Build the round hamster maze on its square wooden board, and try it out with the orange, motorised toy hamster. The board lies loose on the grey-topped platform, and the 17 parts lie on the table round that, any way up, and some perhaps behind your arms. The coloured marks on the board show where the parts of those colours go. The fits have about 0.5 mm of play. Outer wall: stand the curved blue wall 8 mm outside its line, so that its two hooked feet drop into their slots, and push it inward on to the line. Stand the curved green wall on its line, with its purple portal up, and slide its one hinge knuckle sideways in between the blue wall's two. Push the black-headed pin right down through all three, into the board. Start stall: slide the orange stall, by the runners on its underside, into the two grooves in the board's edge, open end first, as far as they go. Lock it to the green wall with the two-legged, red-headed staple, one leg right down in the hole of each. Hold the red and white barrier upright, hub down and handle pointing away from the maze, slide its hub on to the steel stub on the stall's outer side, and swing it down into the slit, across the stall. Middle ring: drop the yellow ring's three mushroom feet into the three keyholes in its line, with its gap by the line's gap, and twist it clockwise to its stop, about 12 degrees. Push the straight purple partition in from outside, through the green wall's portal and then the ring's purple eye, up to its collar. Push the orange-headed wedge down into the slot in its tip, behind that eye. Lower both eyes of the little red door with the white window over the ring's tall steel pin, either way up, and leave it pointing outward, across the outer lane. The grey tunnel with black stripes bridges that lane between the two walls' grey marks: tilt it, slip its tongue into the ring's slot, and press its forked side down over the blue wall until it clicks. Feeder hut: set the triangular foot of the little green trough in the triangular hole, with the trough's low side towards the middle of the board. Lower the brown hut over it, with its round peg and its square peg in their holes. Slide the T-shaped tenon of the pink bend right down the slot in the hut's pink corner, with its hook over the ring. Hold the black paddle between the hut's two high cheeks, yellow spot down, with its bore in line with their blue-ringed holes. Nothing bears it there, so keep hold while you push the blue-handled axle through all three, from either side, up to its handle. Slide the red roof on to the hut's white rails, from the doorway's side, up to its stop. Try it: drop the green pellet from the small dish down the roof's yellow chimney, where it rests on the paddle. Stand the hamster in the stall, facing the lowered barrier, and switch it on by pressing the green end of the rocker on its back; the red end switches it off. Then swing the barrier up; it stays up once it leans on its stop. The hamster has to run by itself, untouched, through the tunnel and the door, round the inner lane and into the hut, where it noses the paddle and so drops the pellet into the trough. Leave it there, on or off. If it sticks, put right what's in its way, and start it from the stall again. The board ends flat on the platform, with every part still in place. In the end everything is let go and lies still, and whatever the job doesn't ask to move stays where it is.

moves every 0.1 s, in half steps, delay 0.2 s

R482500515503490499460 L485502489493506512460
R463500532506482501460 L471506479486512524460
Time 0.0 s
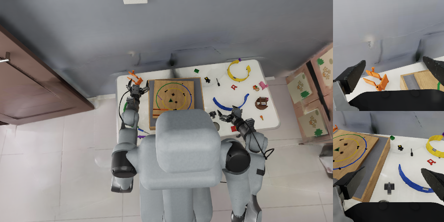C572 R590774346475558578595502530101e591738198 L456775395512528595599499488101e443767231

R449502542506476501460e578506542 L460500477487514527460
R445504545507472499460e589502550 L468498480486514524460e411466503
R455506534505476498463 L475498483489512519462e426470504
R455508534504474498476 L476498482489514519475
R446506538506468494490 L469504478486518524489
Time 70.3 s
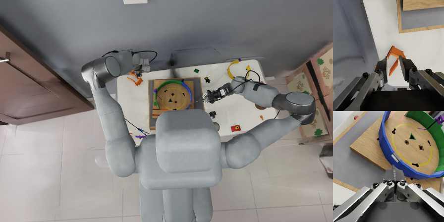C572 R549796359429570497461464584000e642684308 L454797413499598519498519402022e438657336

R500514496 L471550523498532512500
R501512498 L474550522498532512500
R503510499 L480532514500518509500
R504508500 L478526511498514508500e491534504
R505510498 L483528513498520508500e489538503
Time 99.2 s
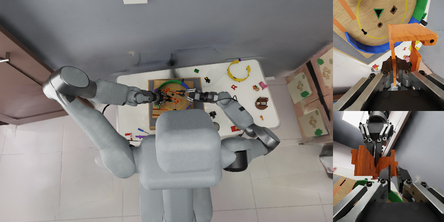C572 R513765364402490515518456588014e630744282 L509773357569568525514454587007e413643316

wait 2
L498476499
L498452499
L495422497
L490402494
L486390497
L483388493e492434401
L487388490500502504494e509430402
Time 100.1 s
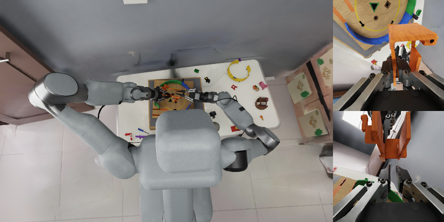C572 R513765364402490515518456588014e629744282 L507757355569568524514454588007e410633303

L492390486496502511494
L480396482494502515494
L469400478495502518494
L456458480495498518494
L451512481497496514494
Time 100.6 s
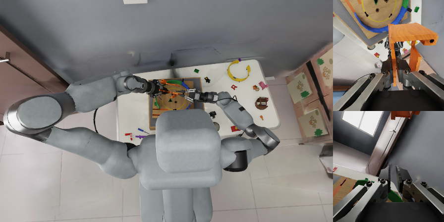C572 R513765364402490515518456588014e629744282 L503731350564575519519462590007e411619280

L452536475491496511494
L470548481492496509494e518490513
L478564490491496511494e528488536
L478576485489496512494
L480576491491494511494
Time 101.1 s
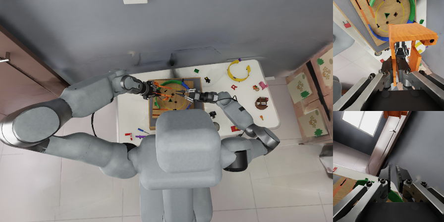C572 R513765364402490515518456588014e629744282 L493735346554582517520468592007e413615274

L482576492490494513494
L481576489489494512494
L490544494493496505494
L489544496493494508494e526502540
L484560500491492511494e537506556
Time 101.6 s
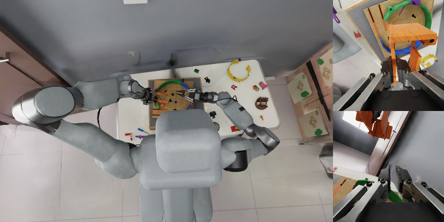C572 R513765364402490515518456588014e629744282 L488753344546588513518477596007e419616288

L481574494489492512494
L487544495493494508494
L486544492492492507494
L481560496490490510494
L477572492487488511494
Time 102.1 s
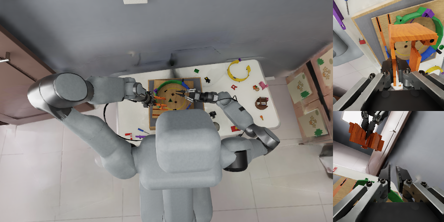C572 R513765364402490515518456588014e629744282 L485765343538592510514484598007e425618299

L487542495492494507494
L485542494492492507494e516520537
L478558494490488510494
L473570487486486513494
L484542491493492508494
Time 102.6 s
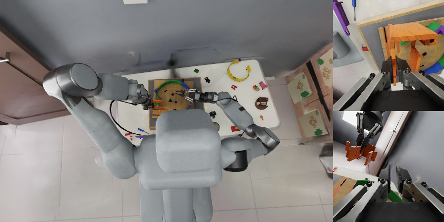C572 R513765364402490515518456588014e629744282 L480779342531595505506493600007e429624310

L493540496
L495550497e486544533
L493552492e483548534
L498540496
L498528499
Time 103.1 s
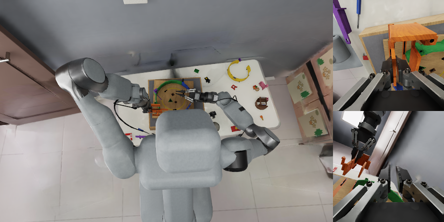C572 R513765364402490515518456588014e629744282 L477791340526596503502497600007e430633320

L500524500
L500522500
L500518500
L500516500e487520507
L500516500e485520506
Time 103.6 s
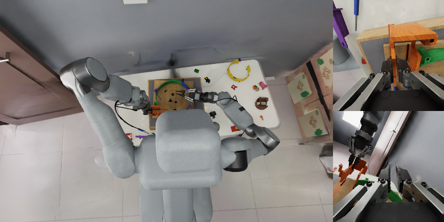C572 R513765364402490515518456588014e629744282 L477798340527596502501497600007e429640324

L502516501
L500514500
L500508500
hold
hold
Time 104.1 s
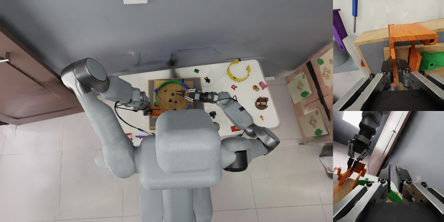C572 R513765364402490515518456588014e629744282 L476802340526596502501497600007e427643326

hold
L502506501
L502510501
L500512500
L500512500500498500494
L507506499
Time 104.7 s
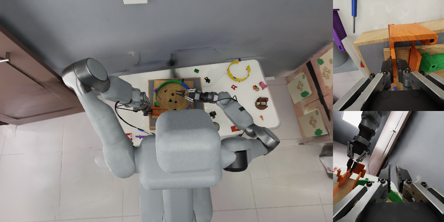C572 R513765364402490515518456588014e629744282 L476803340526596502501497600007e428645327

L515502497
L513500498
L500500500
hold
hold
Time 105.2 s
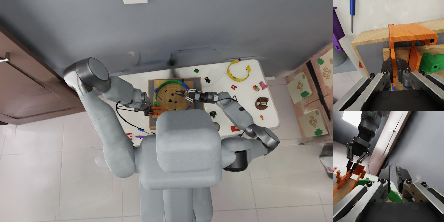C572 R513765364402490515518456588014e629744282 L477804340526597503500497600007e428646328

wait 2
L502500497
L503498495
L503500495
L501500494
L502502497
L502502497
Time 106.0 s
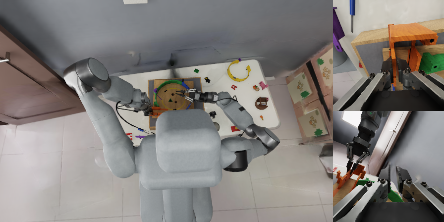C572 R513765364402490515518456588014e629744282 L477804340526596503500497600007e428646327

hold
L501500498e488506498
L502498497e486506497
L502498497
L502498497
L501500494
L501502494
L502504497
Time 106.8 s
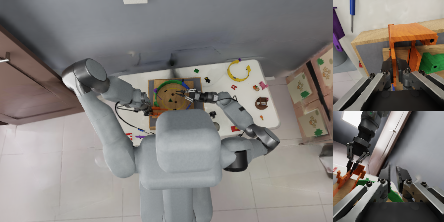C572 R513765364402490515518456588014e629744282 L477804340526596503500497600007e426646327

L503502499
L502502501
hold
hold
hold
hold
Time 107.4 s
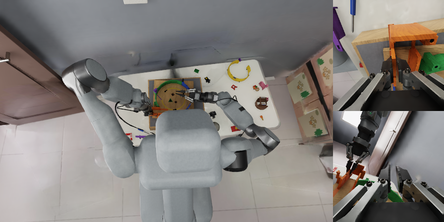C572 R513765364402490515518456588014e629744282 L477804340526596503500497600007e426646327

L501500498
hold
L505500498
L510500499
L513500498
L515500497
L515500497
L514500499
L514500499
L514500499
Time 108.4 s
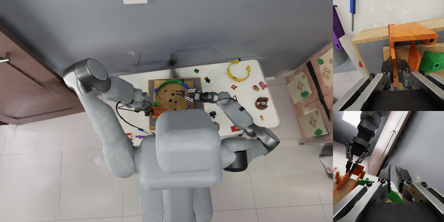C572 R513765364402490515518456588014e629744282 L478804340526597503500497600007e427647328

L508500498
L506500497
L505500498
L505500498
L505500498
L504500498
L504500498
L504500498
hold
L503500499500500500514
L503500499500500500508
L503500499499500502506
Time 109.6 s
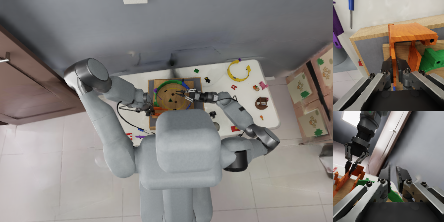C572 R513765364402490515518456588014e629744282 L480804340526596503500497600007e427647328

hold
hold
hold
hold
hold
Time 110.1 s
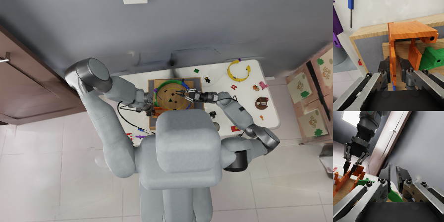C572 R513765364402490515518456588014e629744282 L480804340526597503500497600014e428646328

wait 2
L498490499
L494480499
L490464501
L486456501
L483450502502498497500
L480450503501498494500
L457446510500496488486
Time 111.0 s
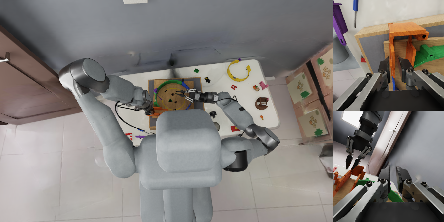C572 R513765364402490515518456588014e629744282 L479797340526597502500497600014e426641323

L438442520501494482486
L431484525503492483492
L438528525503492486500e458530490
L447542512500494488500e469538506
L462548506499496490500
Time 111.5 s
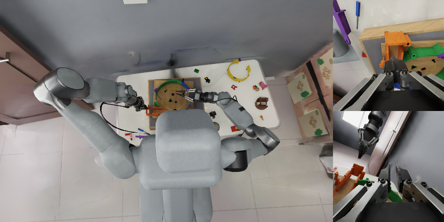C572 R513765364402490515518456588014e629744282 L468788343539592504497497600000e413636310

L479550504499496490500
L486548501499496493500
L487540502498498495500
L492528502500498496500
L498522503
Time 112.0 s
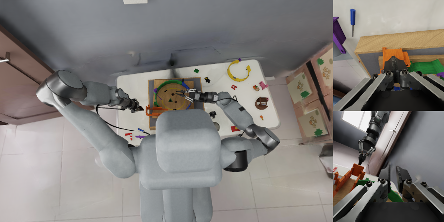C572 R513765364402490515518456588014e629744282 L462799344546588505494498600000e407647314

L504518500499500497500
L506514501
L505514503501500498500
L506514501
L505514498499500497500
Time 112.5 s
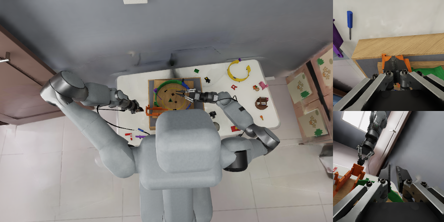C572 R513765364402490515518456588014e629744282 L462805345548587505493499600000e406652316

L504510500
L502506501
hold
hold
hold
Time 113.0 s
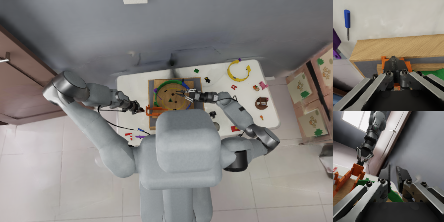C572 R513765364402490515518456588014e629744282 L463807345549587505492499600000e406655317

L505498503
L508498502501500498500
L509498500
L510500499
L513500498
L515500497
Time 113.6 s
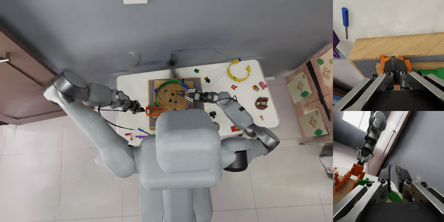C572 R513765364402490515518456588014e629744282 L464807345550587505493498600000e407655318

L515500497
L517500498
L517500498
L516500495
L516500495
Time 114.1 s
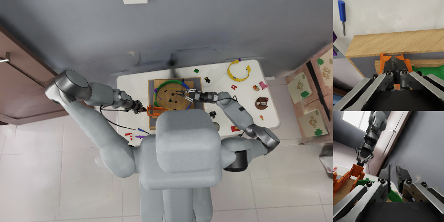C572 R513765364402490515518456588014e629744282 L467807346550587505492498600000e408655319

L516500495
L517498498
L517500498
L517500498
L516500495
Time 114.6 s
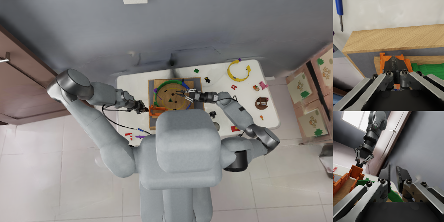C572 R513765364402490515518456588014e629744282 L471807346550587505492498600000e409655320

L516500495
L516500495
L516500495
L515498497
L511498497
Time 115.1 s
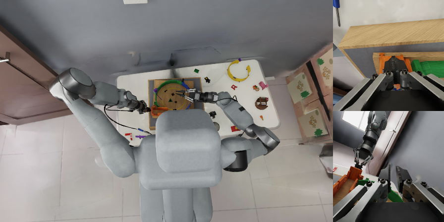C572 R513765364402490515518456588014e629744282 L475807345550587505492498600000e411656322

L506500497
L506500497
L506498497
L506498497
L506498497
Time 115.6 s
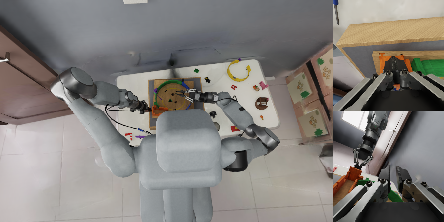C572 R513765364402490515518456588014e630744282 L476807345549587505492498600000e411656322

L506498497
L500500500
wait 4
R500500475498500496500 L493500501
R502500453492500493500 L484498500
R499500433490500490535 L479488500
R497498425490500490535e532472443 L476480502
R497494425489498491524e527472444 L479476500
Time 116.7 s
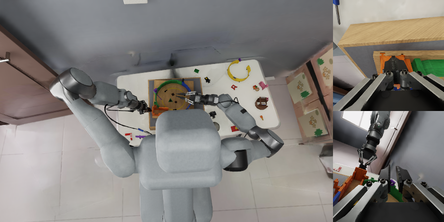C572 R514766358401495516517458589019e633740278 L475806345551586505493499600000e410656321

R497494427489500491507 L482480499496494502500
R498494426490502490500 L486482501495488502500
R497496420490500490500 L486484504493484501500
R496494447494498494500 L488492500496490500500
R497504452494500494500 L489494503495488502500
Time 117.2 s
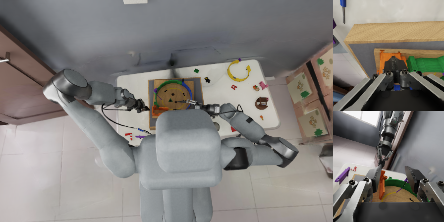C572 R514767341402507518514466593048e642730266 L472801346550586505487502599000e408651317

R500516443491502492500 L489492503490480501500
R498522426487500490500 L491490504489478499500
R497536436487502490500 L493490505489478499500
R497548445487502490500 L493492508488478500500e502492497
R498556451487502490500 L494490510489478499500e504492498
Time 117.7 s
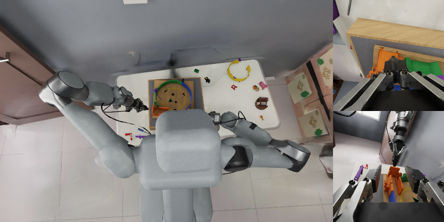C572 R514771327403515518513472595048e647720262 L470799346550586506472510595000e406650315

R499560461488502489500 L490492510488478500500
R500564468488502489500 L486494508488478500500
R500566472489504491500 L490492510489478499500
R500542484494504494500 L492494507493486501500
R499544486492504493500 L493494508493486501500
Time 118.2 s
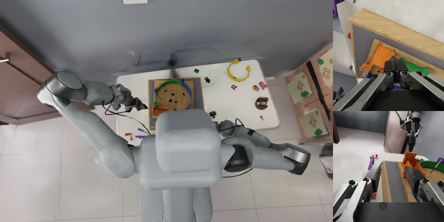C572 R513786317405527518513481597048e647719259 L469797348551586507453520586000e405649313

R499558486489504491500 L495492509491480500500
R500570479487504490500 L492492509489478499500
R501542487494502494500 L493494508494488499500
R500544488492502493500 L493494508494488499500
R499560486490504490500 L494492510491480500500
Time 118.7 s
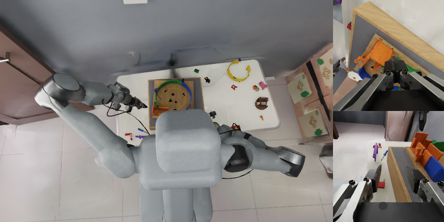C572 R513800313408535518515488598048e645725256 L469795349550586508441528576000e404649312

R499572481488506489500 L494490510489478499500
R500542488494504494500 L494494506494488499500
R499538490494502494500e493512505 L493496508494488499500e504494500
R496546491495504493500e490516506 L493494508491484500500e504492500
R494546490495504493500 L490496506492486502500
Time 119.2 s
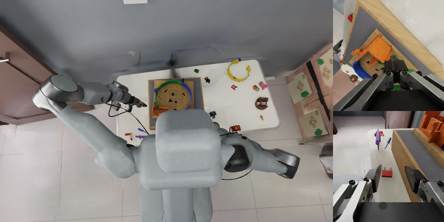C572 R513813309412543518517494598048e642729254 L469793351551585509432534564000e403649310

R497538489494502494500 L491496504493488501500
R498528495496502495500 L494496503496490500500
R494522499 L493496505496488500500
R488516500498502499500 L493496505493488501500
R490514501 L495496502493490501500
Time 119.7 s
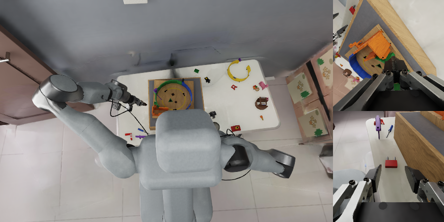C572 R512822307414548518519497598048e640733255 L468792352551586510425538554000e403648310

R491512500 L494496506496492500500
R493512501498500499500 L494496506496492500500
R493512501 L495496504496490500500
R493510501499500497500 L495496504496492500500
R494508499 L496498502
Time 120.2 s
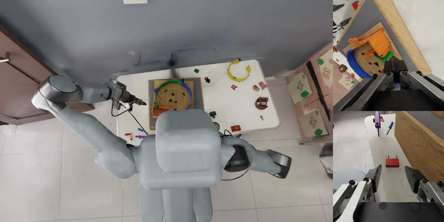C572 R510826308415549519520498598048e637736254 L468791353551586510421542545000e402648309

R496500500 L496498502
hold
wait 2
R494502503499502497500
R489504503
R485498503501500498500
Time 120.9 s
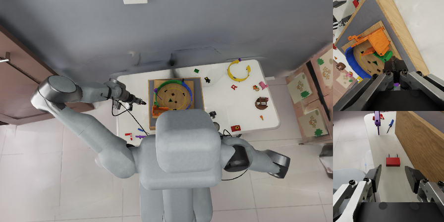C572 R509827307416551518521498598048e636738254 L467791353551586509420542543000e402648309

R486502504502502497500
R486500504502502497500
R486500501500500496500
R486502501
R485500503
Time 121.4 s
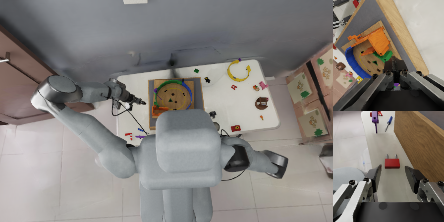C572 R507829308418554520522497598048e635739254 L467791353551586509420542543000e402648309

R487504502
R492504502
R492504502
R489506503
R487506502
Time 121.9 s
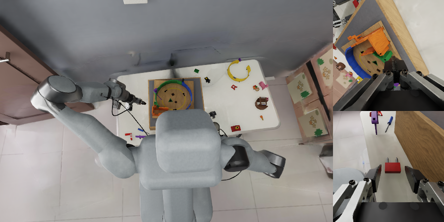C572 R504829309419554520522497598048e633742254 L467791353551586509420542543000e402648309

R492504502
R497506501
R500508500
R499508497
R499506497
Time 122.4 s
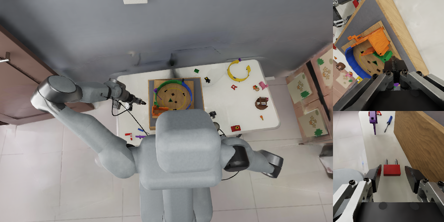C572 R502830310419555520522497598048e632743254 L467791353551586509420542542000e402648309

R499506497
R500508500
R500506500
R501506498
R504506498
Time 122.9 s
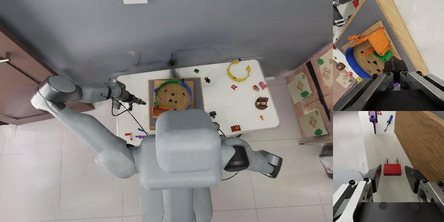C572 R501831310418554520522497598048e631744254 L467791353551586509420542542000e402648309

R504506498
R504506498
R504506498
R504506498
R503506499
R500500500
hold
R500498500
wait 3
R500498500502500501460
